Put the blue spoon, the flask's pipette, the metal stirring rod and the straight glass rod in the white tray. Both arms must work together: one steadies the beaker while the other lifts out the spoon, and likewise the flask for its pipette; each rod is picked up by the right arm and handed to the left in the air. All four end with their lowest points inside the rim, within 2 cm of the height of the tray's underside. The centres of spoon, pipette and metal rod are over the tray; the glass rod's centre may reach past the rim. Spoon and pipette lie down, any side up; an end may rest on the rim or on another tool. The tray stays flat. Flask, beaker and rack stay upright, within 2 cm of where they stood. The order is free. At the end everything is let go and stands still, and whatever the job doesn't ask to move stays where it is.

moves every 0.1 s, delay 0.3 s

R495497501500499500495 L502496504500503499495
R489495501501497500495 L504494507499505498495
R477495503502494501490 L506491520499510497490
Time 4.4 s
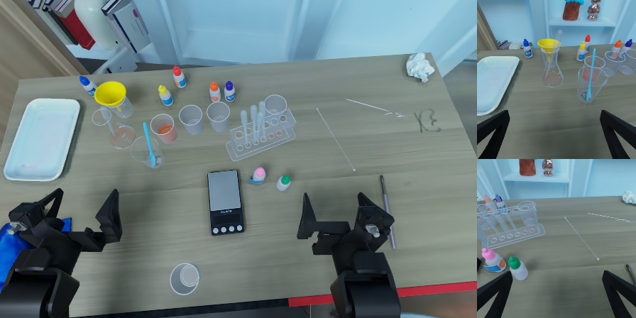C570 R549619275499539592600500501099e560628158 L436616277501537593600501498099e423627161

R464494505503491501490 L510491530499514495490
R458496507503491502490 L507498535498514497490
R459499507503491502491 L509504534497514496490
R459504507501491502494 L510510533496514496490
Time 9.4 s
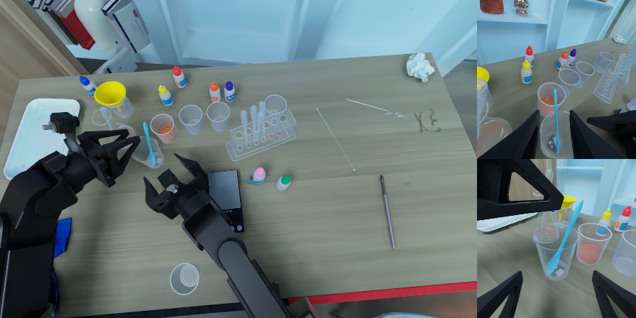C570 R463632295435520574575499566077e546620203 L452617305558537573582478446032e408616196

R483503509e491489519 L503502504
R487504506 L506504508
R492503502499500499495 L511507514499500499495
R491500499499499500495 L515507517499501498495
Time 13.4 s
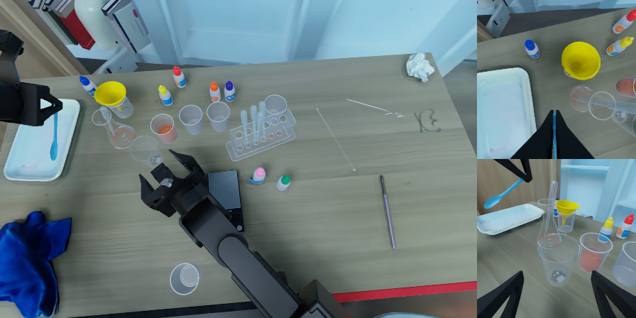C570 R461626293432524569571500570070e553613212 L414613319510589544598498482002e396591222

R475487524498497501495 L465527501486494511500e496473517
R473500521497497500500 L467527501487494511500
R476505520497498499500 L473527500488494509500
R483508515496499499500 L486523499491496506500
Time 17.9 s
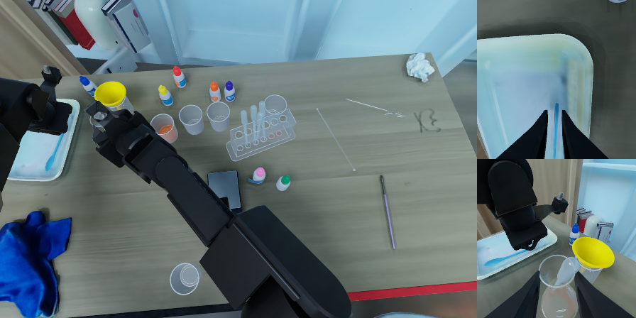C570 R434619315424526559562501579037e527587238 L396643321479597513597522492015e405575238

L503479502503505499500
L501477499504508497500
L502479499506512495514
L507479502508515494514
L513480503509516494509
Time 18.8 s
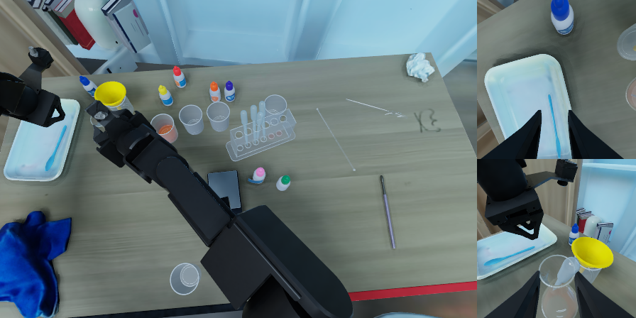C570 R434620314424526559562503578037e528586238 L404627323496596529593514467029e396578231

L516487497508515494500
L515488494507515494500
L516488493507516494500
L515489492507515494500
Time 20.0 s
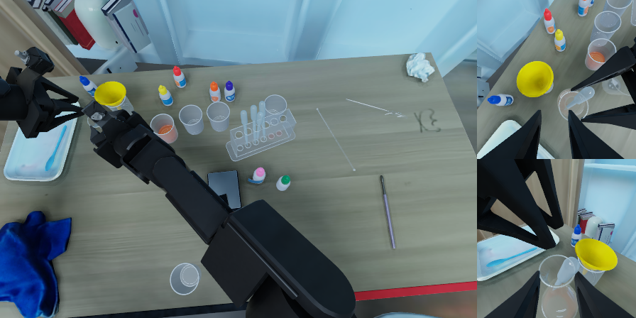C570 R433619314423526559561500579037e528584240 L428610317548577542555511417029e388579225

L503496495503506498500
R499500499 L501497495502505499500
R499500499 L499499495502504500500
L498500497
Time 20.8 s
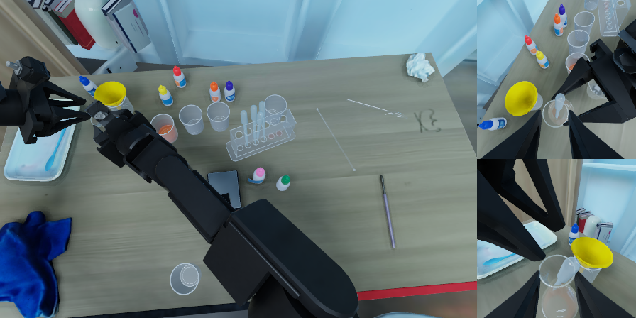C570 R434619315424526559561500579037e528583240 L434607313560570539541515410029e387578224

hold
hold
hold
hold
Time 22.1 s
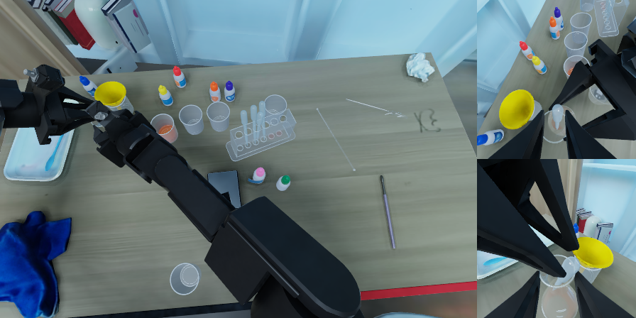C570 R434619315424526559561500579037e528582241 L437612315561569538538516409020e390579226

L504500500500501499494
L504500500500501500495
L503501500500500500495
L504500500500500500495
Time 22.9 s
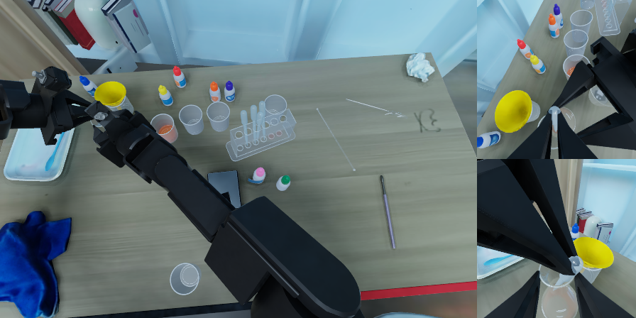C570 R434619315424526559561500579037e528582241 L438613316561569538539516409005e390580226

L499472490509493490500
R498500498 L495469487510493490500
L494466486511493490500
Re499495503 L493466484511493491500
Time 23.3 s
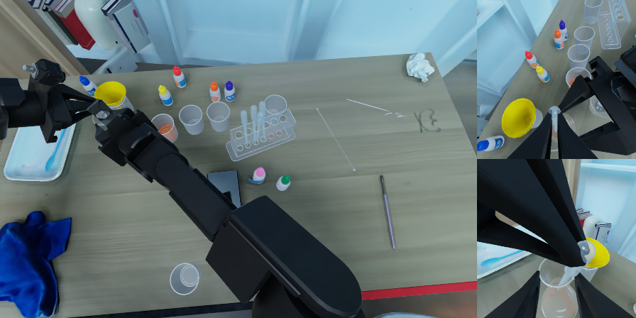C570 R435619315424526560562500579037e528582241 L440605315564560547547518413005e389583222

Re499494503 L491468481510493491500
L490471479510493491500
L489471478510493491500
R501499501 L487476479509497496500
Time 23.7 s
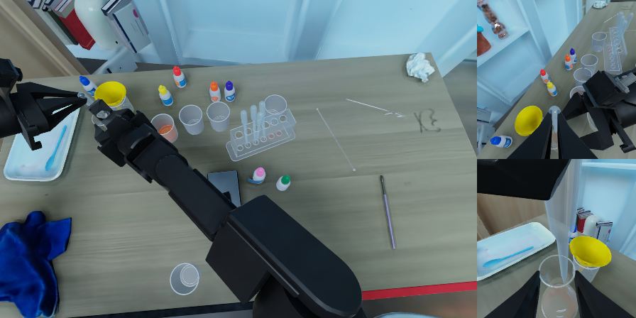C570 R434619315424526559561500579037e528581241 L438593311566544561559521422005e386591212

L485480482508501502500
L479493492508506509500
L476505498508509513500
R502501501500501500519 L470514505505508514500
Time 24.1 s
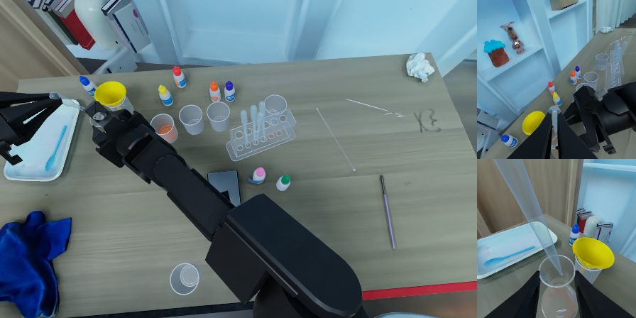C570 R433619315424526559561500579037e528580242 L435584305566531568564525427005e383594205

R502500502500501500519 L471512507505508514500
R501501501500500500513 L473513505505509513500
L475514504505509513500
R506499498 L474514503505509514500
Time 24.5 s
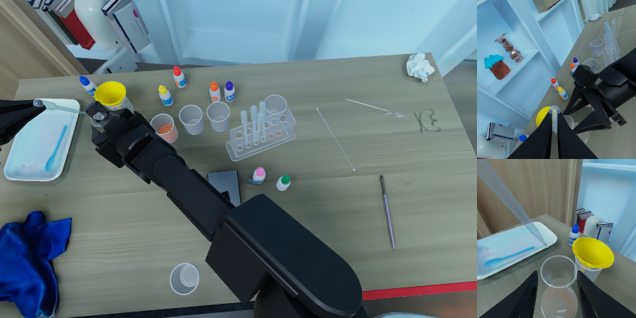C570 R434619315424526560562500579054e528581242 L428588304570535562545545423005e378587205

R511497494 L475513502506510514500
R517494487499500500500e532506501 L475513500506509515500
R519492482497500499500e536507500 L475515500505509515500
R521493475496499497495 L475516499505510515500
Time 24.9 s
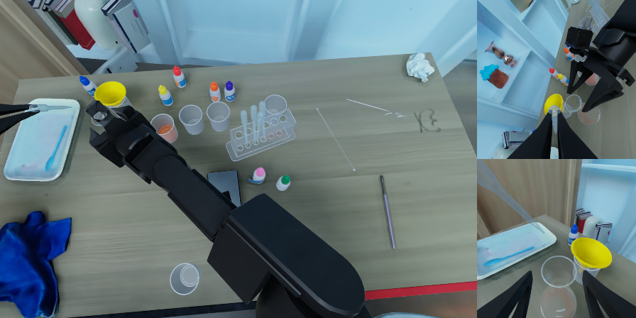C570 R436617315425526560562499578055e532581242 L421594306573543554522560423005e373578208

R523492475494500498495 L474515500506509515500
R525496474493501498490 L473515498506509515500
R528496479494502498490 L473516497505509515500
R528496481493502498490 L473515497505509514500
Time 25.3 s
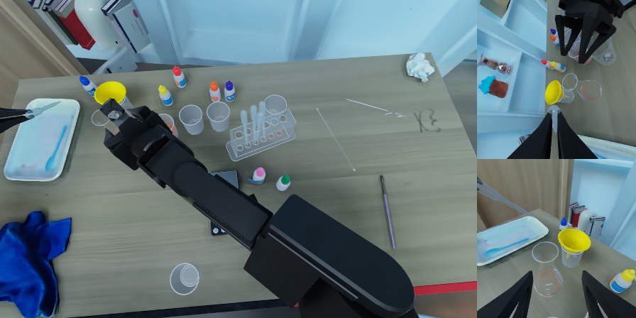C570 R447615310428534561565500576050e546582242 L414600307571552548497570429005e370568210

R530497483493502498491 L473514497506509514500
R531497485494502498494 L472515497506508515500
R532499486493503497500 L472515496506509514500
R532500488493503497500e527507487 L473514496506509514500
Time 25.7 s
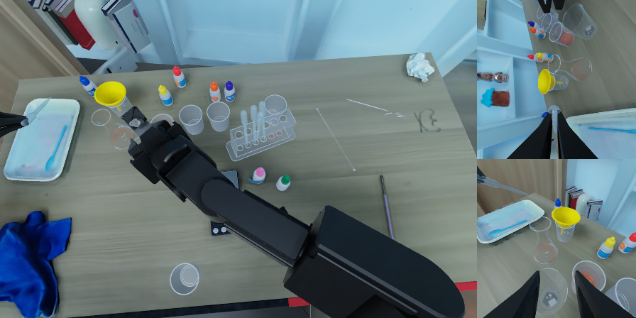C570 R460615304434545560568502573035e559583239 L407606306567561542471574439005e368563211

R531499488493503498500e526507487 L471514496505508514500
R533500490493504498500 L471514494506509514500
R534501491494503497500 L471514495506509514500
R535499495494503496500 L472515493505508514500
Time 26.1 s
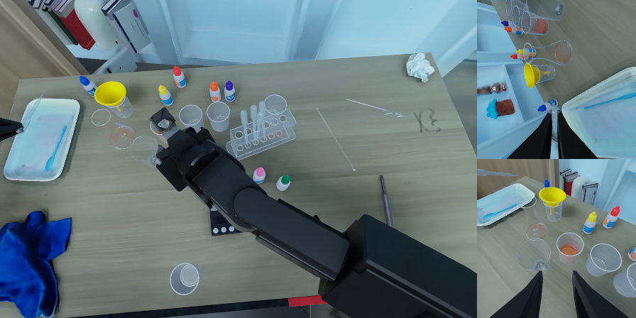C570 R472615300439554558571504570032e569583237 L401612306562568539451572452005e368561211

R535500495493504496500 L472515494506508514500
R535498498494504497500e522498489 L474515493507509514500
R535498499495503497500 L473518492506508515500
R535498502495504497500 L474521491505508515500
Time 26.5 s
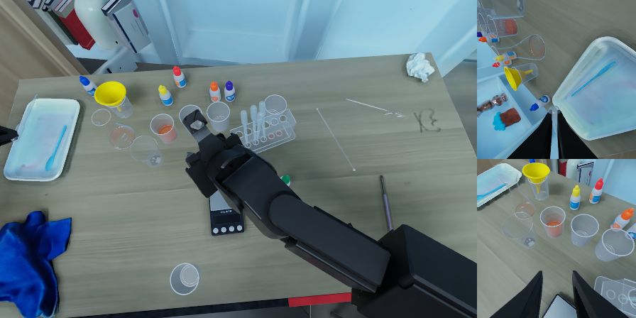C570 R488618297447566554575507566032e580582233 L393618305553576538428564472005e367560211

R536502500493504496500 L476521491505509514500
R535499503494504496500 L479523490505509514500
R536499505495504496500 L481526490505508514500
R536496508495504496500 L486524490503506510500
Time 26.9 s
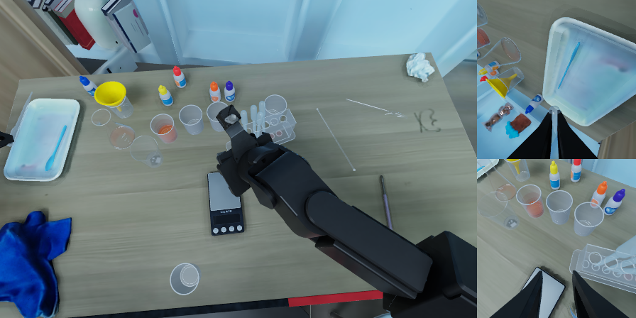C570 R502619296454574549579508561032e588579229 L387623305543581540414550492005e367560211

R537496511495505495500 L489519491501504507500
R538498514495505495500e511495494 L491511494500501504500
R540501515494505495500e510496494 L494506495
R542504517494507496500 L495505495
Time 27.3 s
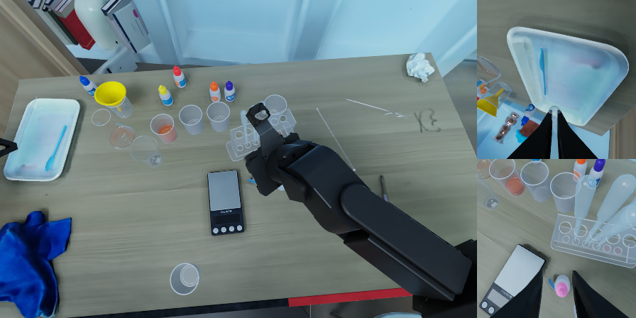C570 R515620295461581543581508558032e595576227 L383630303534584543407536505005e368560211

R544507516494507495500 L495505495
R543503519495507494500 L495505495
R541502520494506494500 L496504496
R539505520493506495500 L497502497
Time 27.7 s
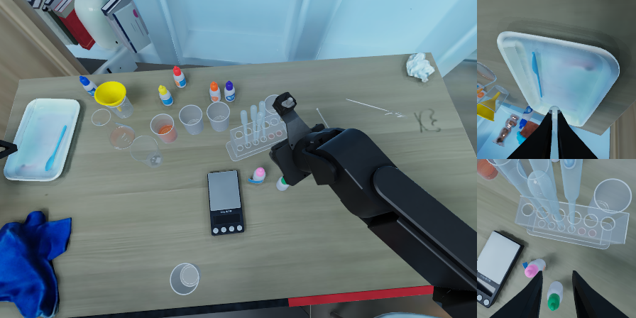C570 R529622298469588537584507554032e598573226 L382631303534584543407535505005e368560211

R541507521494507494500 L497500498
R540511520493507494500 L497500498
R538512519493506494500 L498499499
R536513521493506494500
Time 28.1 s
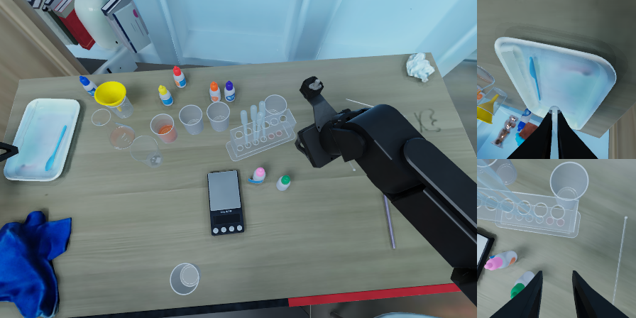C570 R542622304477592531587506549032e599568227 L382632302534584542406535504005e367561211

R529513520493505495500
R516511515495504497500
R512511512496504497500
R512512510496503497500
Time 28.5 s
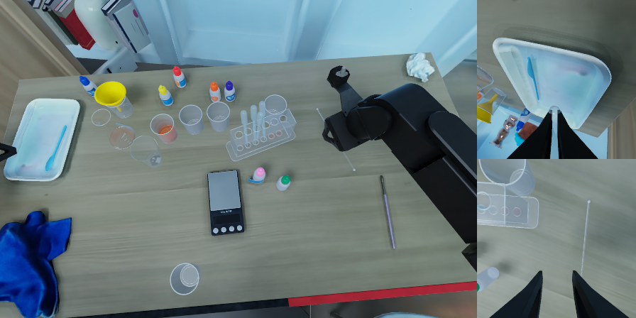C570 R557626311486596523590503544032e597565230 L381632302533584542406535504005e367560211

R510512511497503497500
R508510509497503498500
R507509507497502498500
R505506505
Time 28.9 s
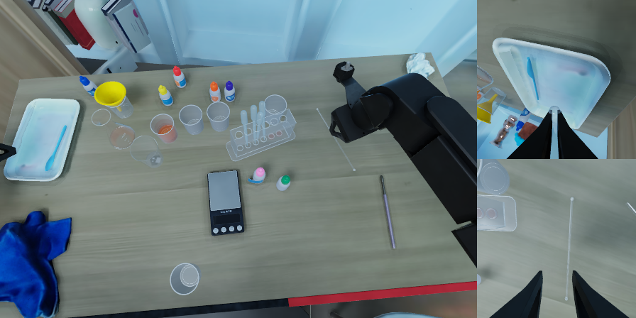C570 R561629314489598518591502541032e593563233 L381632302533584542406535504005e367560211

R502506504
R501508503499501498500
R500510503498501498500
R499510503498501498500
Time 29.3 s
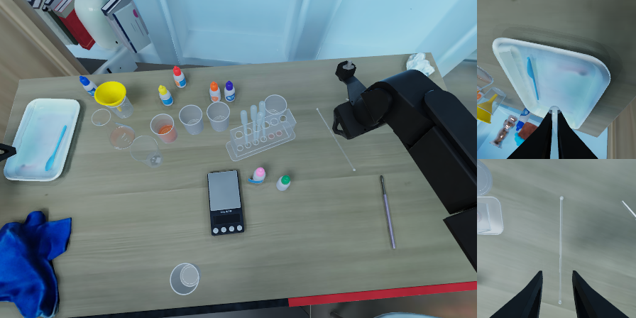C570 R563632315491598516592502540032e590563236 L381632302533584542406535504005e367560211

R499506503
R500503503
R499501502
R498501502
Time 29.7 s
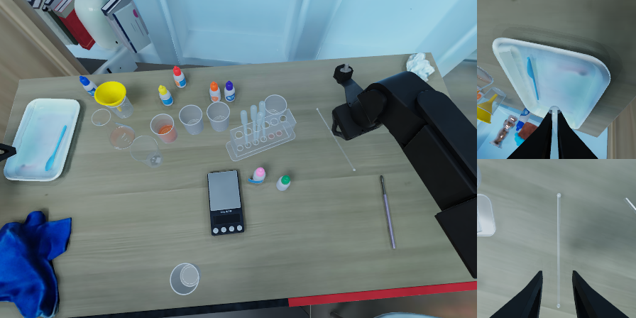C570 R564635316493599514592501539032e588563237 L381632302533584542406535504005e367560211

R498501502
R498501502
R498501501
hold
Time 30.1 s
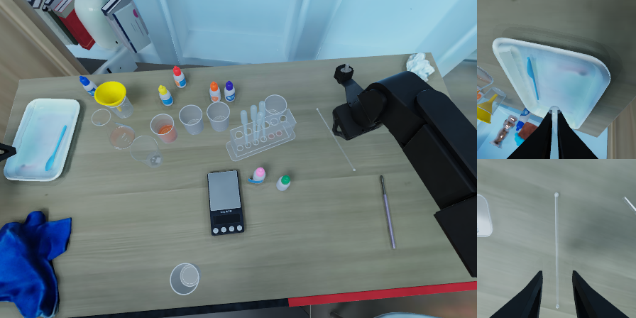C570 R564635316494599514592501538032e588563237 L381632302533584542406535504005e367560211

hold
hold
R500505500500500500495 L500506499500500500507
R500509501500500500495 L499511498
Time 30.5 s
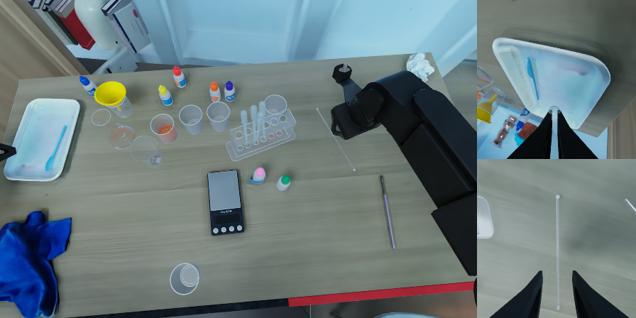C570 R564635316494599514592501539032e587564238 L381632302533584542406535504005e367561210

R500516500499499500494 L498520497
R500520500 L497526496
R501523499 L500525498
R502523498 L505522500
R503521497 L505512502499501500514
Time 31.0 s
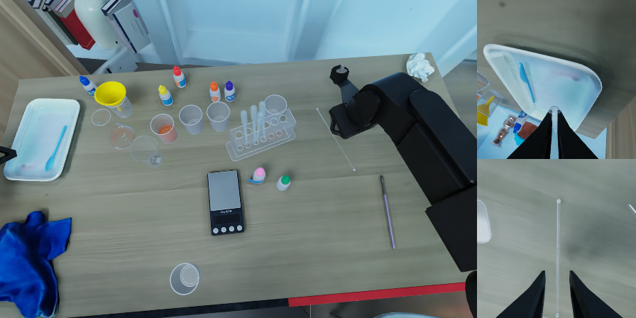C570 R563637318493599515592500540025e585564239 L379635301533584543406535504005e368561211

R503519496 L503506501499500500514
R503515495 L502503501500500500510
R502511494 L503502502
R501509494498500500495 L502497500
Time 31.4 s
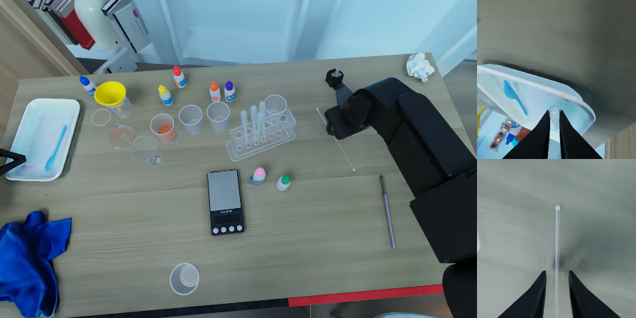C570 R563642319493598516592500540024e580565241 L379641301533584542406535504013e370564212

R501508494498500500495 L501491499
R501508494499500500494 L504479497499502499500
R500508495499500500494 L504468496499503498500
R500506495499500500494 L513464498500503496512
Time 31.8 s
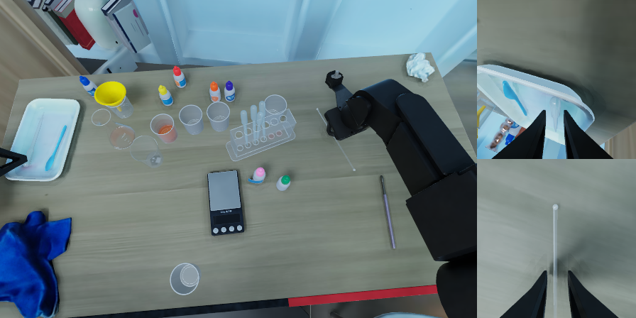C570 R563643319493599515592500540019e579565241 L380641300533585541406535503019e369563211

R500502498499500500495 L524463503501504495512
R500502498500500500495 L536467503501507494508
R500502499500500500495 L538471502500507493500
R500496499500500500495 L535472501500506494500
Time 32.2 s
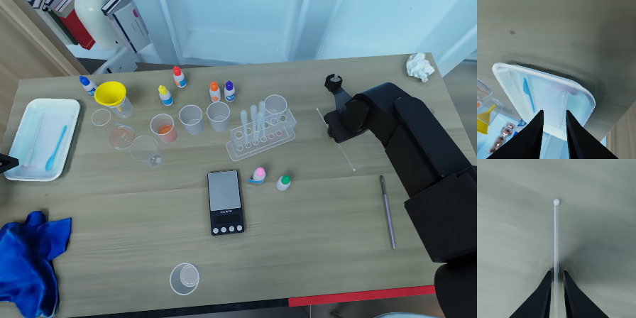C570 R563645319493599515592500540012e579566241 L381634296536586536407537503027e366560209

R500490499 L533472501500505495500
R497478500500499502500 L535473501500505494500
R499468501501500503500 L537474501500505494500
R497460504502503505500 L537475501500505494500
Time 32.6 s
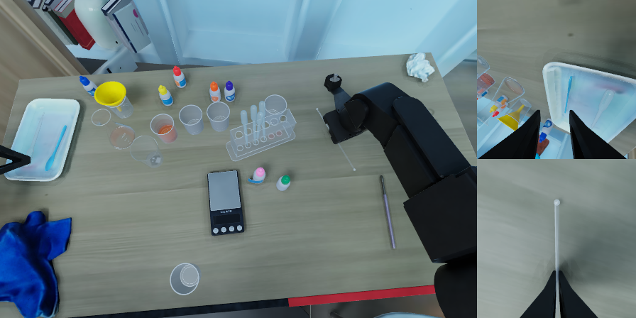C570 R563644318494599514592500539003e580566240 L396626294545584529411545509031e365558208

R490456504503503507507 L540475501500506494500e503503504
R483453505504502507500 L540476501500506494500e504504505
R479450506504502508500 L544478501500506493500
R477452505504502508500 L545482498498507493500
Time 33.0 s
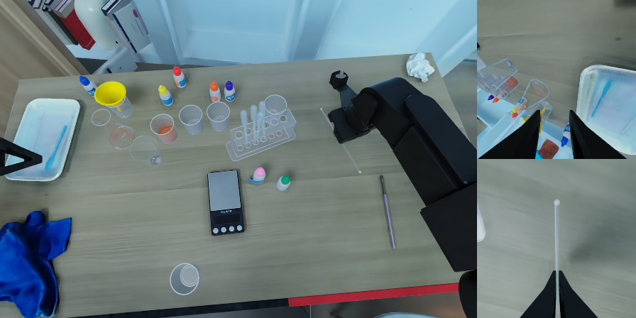C570 R563637315491599511594504535003e586564238 L407619293552583523414550511031e365557209

R477454503504503507500 L545483498499507493500
R475457501504503507500 L544480500500506494500
R473457501504502507500 L544479499499507494500
R470459501504502507500 L544479499499507493500
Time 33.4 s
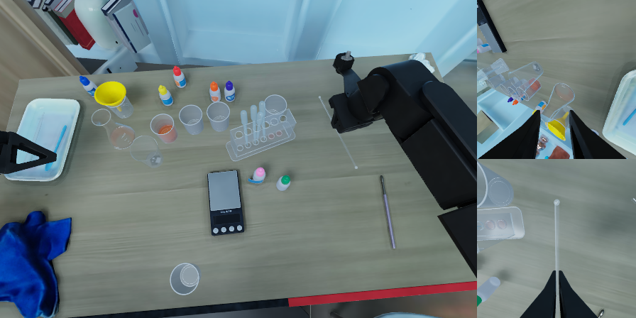C570 R555624314484598512595511529003e590563236 L420614291559579517419557514031e367558211

R469460501504503507500 L543481499500506493500
R467462500504502508500e500486504 L543483497499506494500
R464463500504502508500e498484506 L543482497499506494500
R467466499504501504500 L545482498500507493500
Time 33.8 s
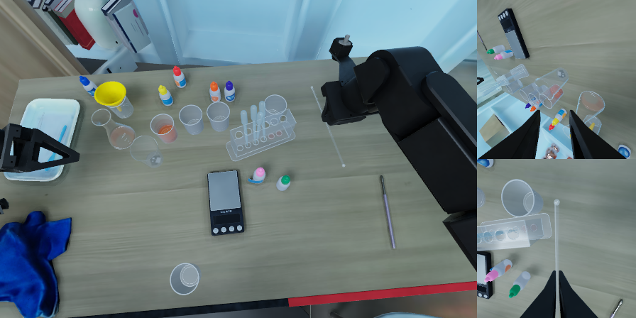C570 R547614313479597515596518522003e591561236 L434610290565575510425564516031e370559215

R463471496503501506500 L544484497499507493500
R459475495502501507500 L534490498499505495500
R455473496503501507500 L526492500501504496500
R456474496503501508500e487491509 L515493502501502498500
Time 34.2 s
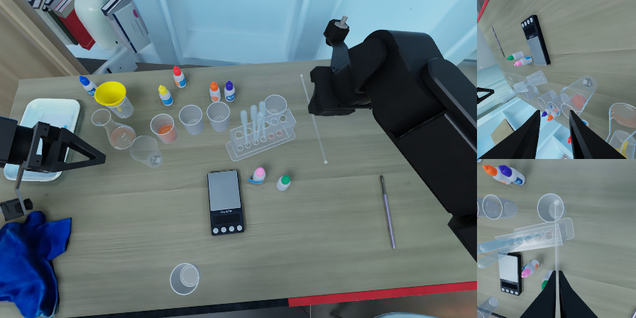C570 R536606312472594518596525515003e590559237 L448607287571571502430569518031e374561219

R457475496503501508500e487491509 L509493502
R462477497503502504500 L506492502
R458480496503501506500 L505492502
R455482494503501507500 L505492502
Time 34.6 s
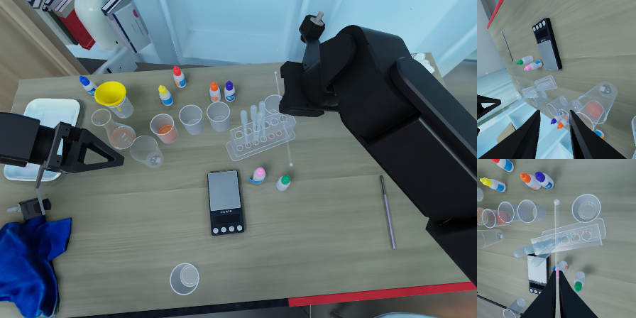C570 R523601310464591519593534511003e586559239 L453606287572569500432571520031e376563221

R457483494502502508500 L505494501
R457485494502501508500 L505496500
R457490493501502508500 L503498500
R457494492500502508500
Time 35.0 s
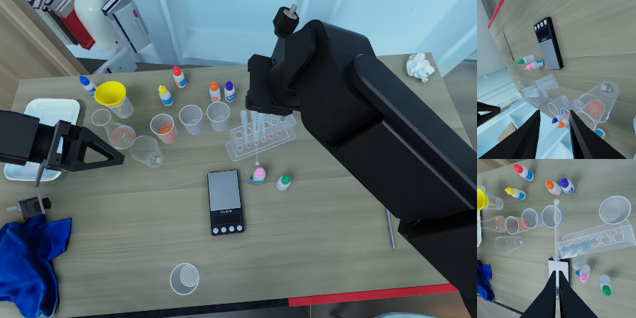C570 R508595309460588525592539506003e578560243 L454605287573569500433571520031e376563222

R457494492500502508500
R458495493501502508500
R459497493501502508500
R460501493500503507500
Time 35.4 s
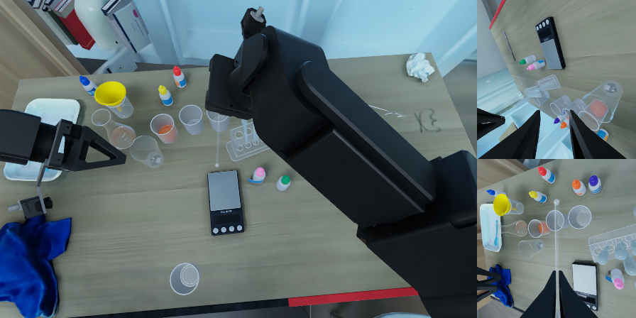C570 R493595308455585528588547501003e569564245 L455605287573568500433571521031e376562222

R460502494500503507500
R461505495500503508500
R469508497499504507500
R482508499498503504500
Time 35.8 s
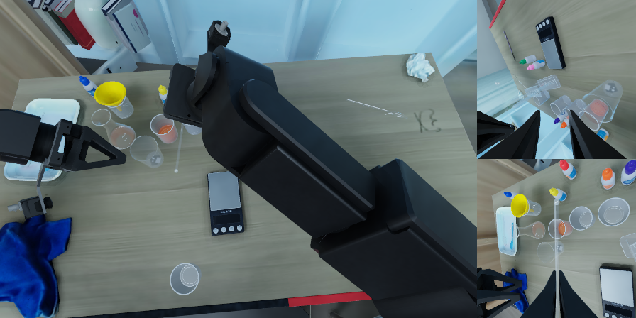C570 R478596305449580531584554499003e559570246 L455605287573568500433571521031e376562222

R487506501499503503500
R489505504500504504500
R487508501499503504500
R489508500499502503500
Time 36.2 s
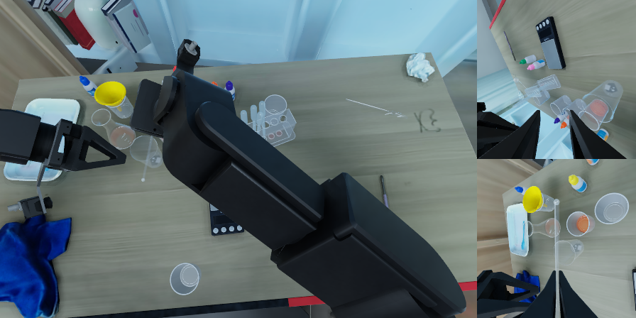C570 R468599304446577533581559496003e551576244 L455605287573568500433571521031e376562222

R492503501499501503500
R496500503
R497502503500502502500
R497504502500502502500
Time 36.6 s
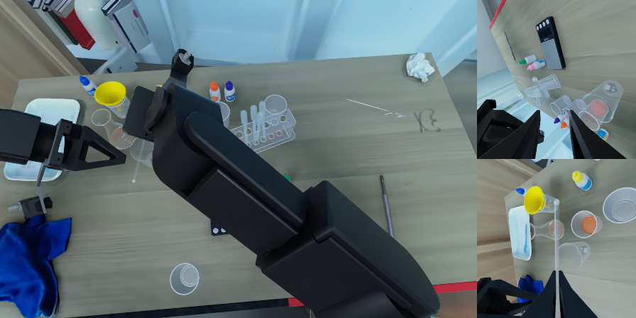C570 R464603304444576534579561494003e548579243 L455605287573568500433571521031e376562222

R496505500
R497505502499502502500
R498501503
R498500502
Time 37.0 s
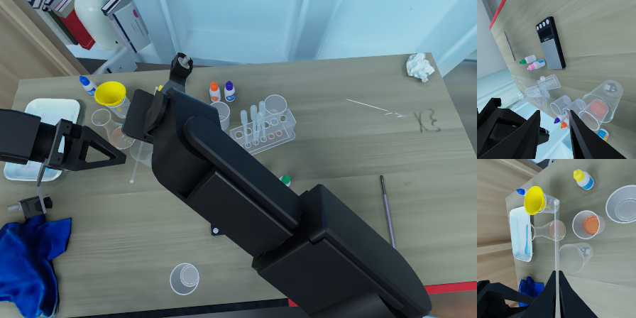C570 R463605303443575535578562493003e547581242 L455605287573568500433571521031e376562222

R499498502
R500497503
R500497503
R500497503
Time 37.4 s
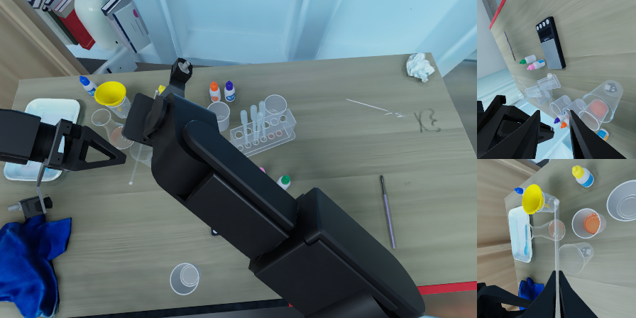C570 R463606304443575535578563492003e546582242 L455605287573568500433571521031e376562222

R499498502
R499498501
R499498501
hold
hold
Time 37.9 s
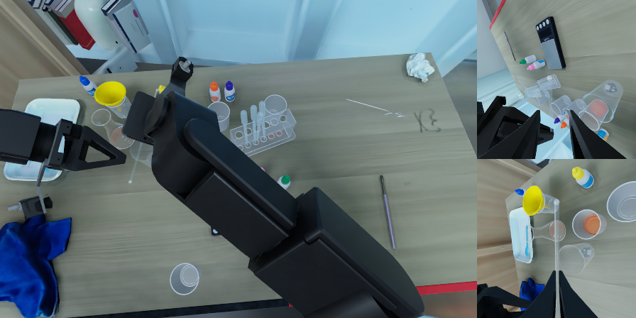C570 R462606304443574535577563491003e546582242 L455605287573568500433571521031e377562222

L504503500
L508505500
L514509499499500500495
L516512499499500500495
L514513498499500500494
